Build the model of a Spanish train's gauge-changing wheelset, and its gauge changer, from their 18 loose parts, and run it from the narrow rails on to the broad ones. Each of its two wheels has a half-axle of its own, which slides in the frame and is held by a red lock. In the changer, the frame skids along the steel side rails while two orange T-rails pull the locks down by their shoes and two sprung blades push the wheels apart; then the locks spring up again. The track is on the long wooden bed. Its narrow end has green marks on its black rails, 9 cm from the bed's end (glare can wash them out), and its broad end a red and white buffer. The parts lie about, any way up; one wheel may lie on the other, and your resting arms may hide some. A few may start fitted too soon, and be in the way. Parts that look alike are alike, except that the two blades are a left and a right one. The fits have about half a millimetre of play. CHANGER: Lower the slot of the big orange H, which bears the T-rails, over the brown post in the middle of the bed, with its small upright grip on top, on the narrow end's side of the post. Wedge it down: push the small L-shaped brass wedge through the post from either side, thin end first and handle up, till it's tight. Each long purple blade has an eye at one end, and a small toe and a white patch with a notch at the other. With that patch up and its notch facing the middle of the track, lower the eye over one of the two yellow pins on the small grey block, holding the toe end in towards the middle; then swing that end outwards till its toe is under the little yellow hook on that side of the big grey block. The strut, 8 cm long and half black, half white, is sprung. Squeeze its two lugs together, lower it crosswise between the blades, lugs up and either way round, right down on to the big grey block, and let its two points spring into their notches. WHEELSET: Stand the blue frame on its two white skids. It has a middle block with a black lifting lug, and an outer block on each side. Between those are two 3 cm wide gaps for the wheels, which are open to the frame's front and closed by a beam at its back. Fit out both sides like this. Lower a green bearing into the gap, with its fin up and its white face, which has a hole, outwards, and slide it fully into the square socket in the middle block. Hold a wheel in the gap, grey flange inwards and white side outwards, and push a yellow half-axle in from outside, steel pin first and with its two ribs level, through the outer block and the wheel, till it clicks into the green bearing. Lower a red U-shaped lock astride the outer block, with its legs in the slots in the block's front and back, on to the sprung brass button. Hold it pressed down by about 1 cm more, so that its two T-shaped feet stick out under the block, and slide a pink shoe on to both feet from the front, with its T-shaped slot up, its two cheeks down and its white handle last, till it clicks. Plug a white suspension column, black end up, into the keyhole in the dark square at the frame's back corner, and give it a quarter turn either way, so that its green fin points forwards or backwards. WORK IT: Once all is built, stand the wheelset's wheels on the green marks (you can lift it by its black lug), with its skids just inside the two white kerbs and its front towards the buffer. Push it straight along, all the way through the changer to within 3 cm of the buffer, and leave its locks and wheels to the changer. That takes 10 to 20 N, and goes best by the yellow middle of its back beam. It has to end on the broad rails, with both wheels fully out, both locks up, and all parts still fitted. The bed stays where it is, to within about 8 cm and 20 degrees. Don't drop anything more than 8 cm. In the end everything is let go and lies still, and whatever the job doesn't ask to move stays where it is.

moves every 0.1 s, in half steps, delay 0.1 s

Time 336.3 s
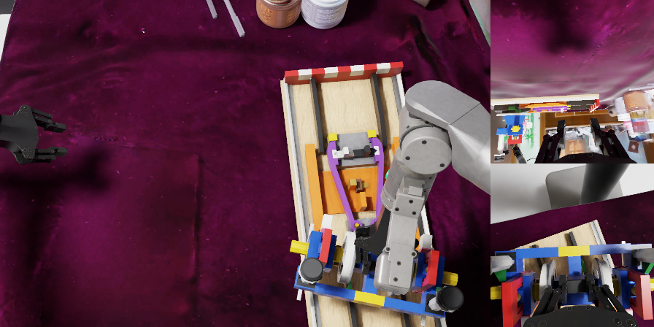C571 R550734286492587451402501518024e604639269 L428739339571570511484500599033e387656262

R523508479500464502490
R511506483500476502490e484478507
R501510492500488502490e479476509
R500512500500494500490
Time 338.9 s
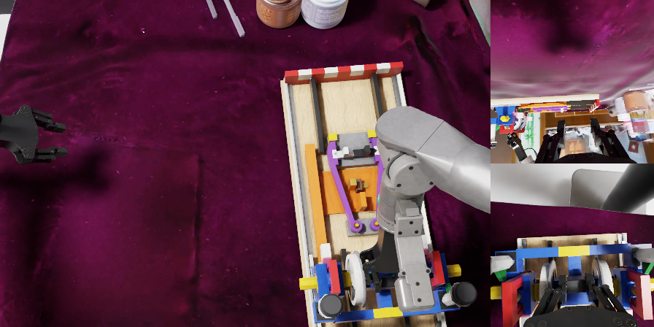C571 R556744282504587450400500491024e599640273 L428739339571570511484500599033e387656262

R500508500
hold
hold
hold
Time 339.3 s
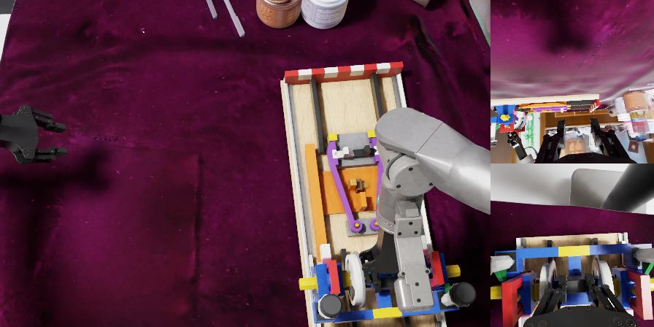C571 R556745282504587450400500492024e599641273 L428739339571570511484500599033e387656262

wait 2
R500500500500500500517
R500500500500500500517
R499480510500500500513
R499462518
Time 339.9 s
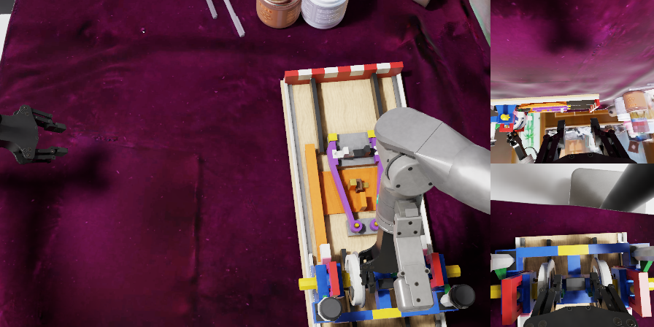C571 R555745282504586450400499491038e599640273 L428739339571570511484500599033e387656262

R505458512506500498500
R508464496510500497500
R508480463518500501500
R510492443526500500500
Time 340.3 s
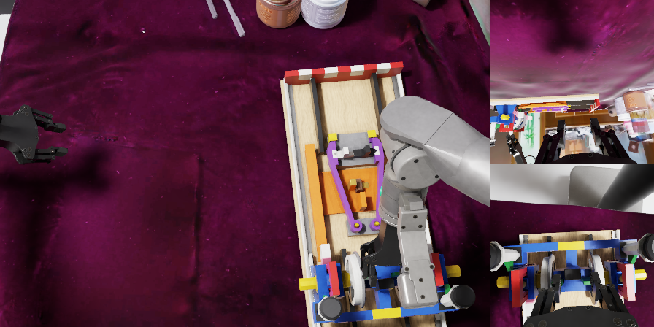C571 R555737283504589455400500492039e602635269 L428739339571570511484500599033e387656262

R504506428526500504500
R502520428526498504500
R501516450514498503500
R500526464512500501500
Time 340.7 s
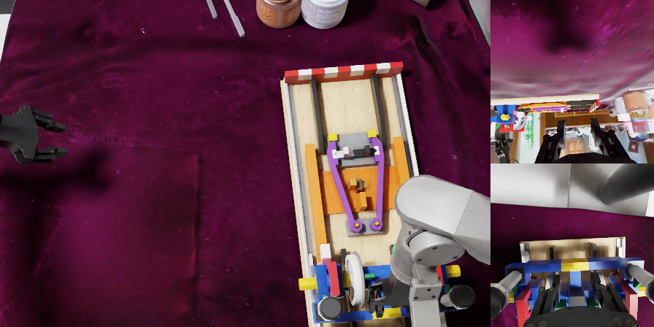C571 R556739272503596473400500491039e614636257 L428739339571570511484500599033e387656262

R504540476518502501500
R502540462512500501500e532548466
R500524472506500502500e525542476
R497522482
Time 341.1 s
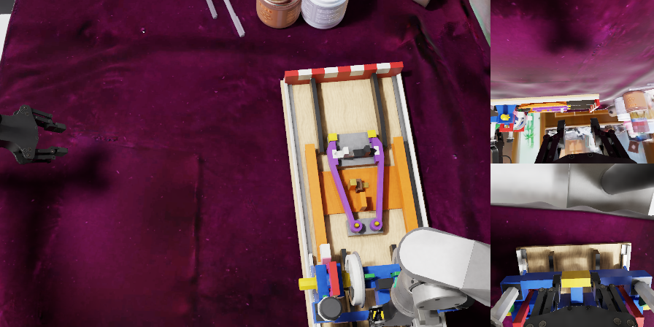C571 R557745267502599484400501491039e619641252 L428739339571570511484500599033e387656262

R502526494
R502526494
R502522494
R502518496e502520500
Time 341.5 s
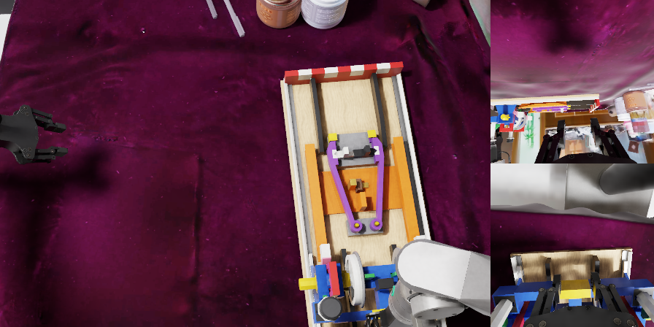C571 R556750266501599484400500491039e620645251 L428739339571570511484500599033e387656262

R504516496e504522498
R504516496
R504516496
R502514498
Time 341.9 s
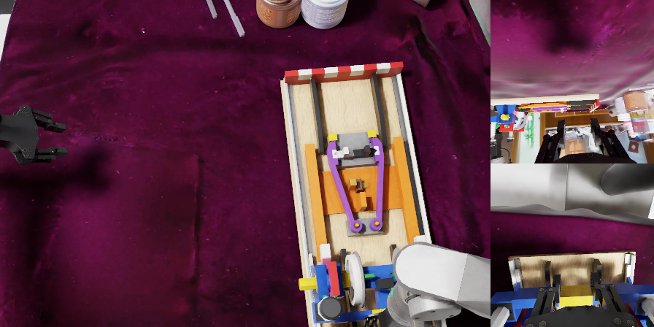C571 R557752266501599484400500491039e620647252 L428739339571570511484500599033e387656262

R502508498
R502504498
R502502498
R502502496
R502502496
R502502498
R502502498
R502502496
R502502496
R502502498
R504502498
R502502496
R502502496
R502502496
R504502498
R504502498
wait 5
R500502502500500500461
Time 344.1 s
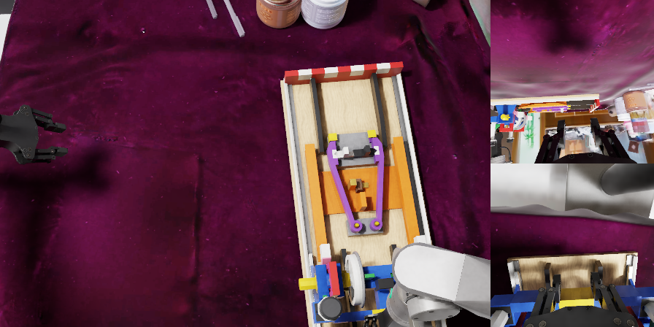C571 R557754266501599484400500491039e620648252 L428739339571570511484500599033e387656262

R502504506502500500461
R501502514502500500475
R497500518502500500495
R497500512
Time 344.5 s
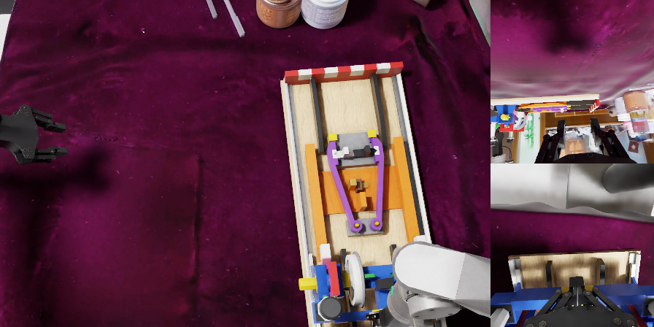C571 R557754267502599485400500491000e620648252 L428739339571570511484500599034e387656262

R497500512504500500500
R497500518506502502500
R495500522508500501500e504510494
R497500522508500501500
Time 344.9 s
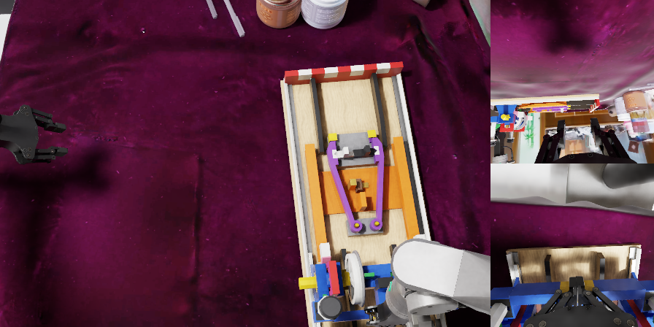C571 R557754270501599488400500491000e619648253 L428739339571570511484500599034e387656262

R497500518506502502500
R497500520508502501500
R498498524508500501500
R495498522508500500500
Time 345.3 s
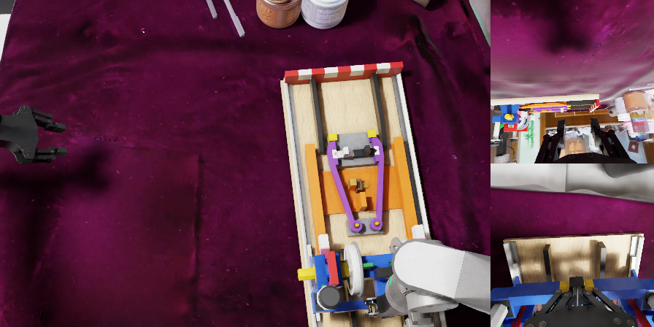C571 R557754274501600493400500491000e620649252 L428739339571570511484500599034e387656262

R497500522508500500500
R498500524508500501500
R495500522508500501500
R497500520506502502500
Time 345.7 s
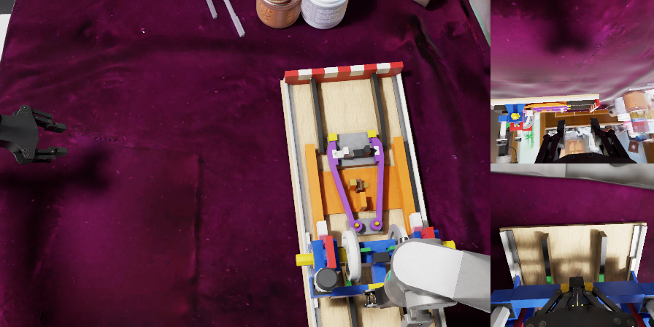C571 R556754278501600498400501491000e620649253 L428739339571570511484500599034e387656262

R495500518506500502500
R497500522508500500500
R495498522506500502500
R497498522506500502500
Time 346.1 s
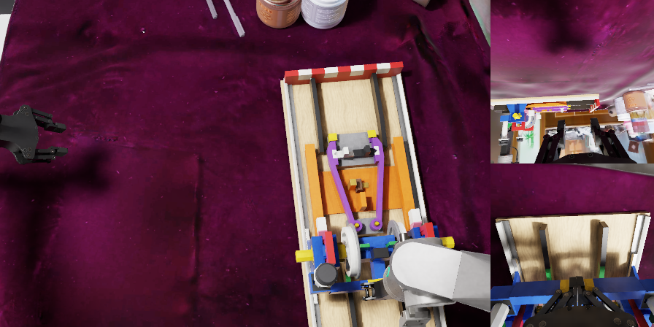C571 R556755281500600502400500491000e620650253 L428739339571570511484500599034e387656262

R498498524508502501500
R498498526508502501500
R496498528508500500500
R498498526508500500500
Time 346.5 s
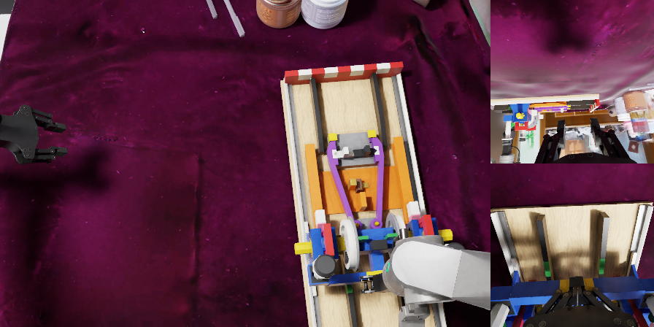C571 R555755285500600506400500491000e619650253 L428739339571570511484500599034e387656262

R498498526508500501500
R498496530510502501500
R498496532510502501500
R498496530510500501500
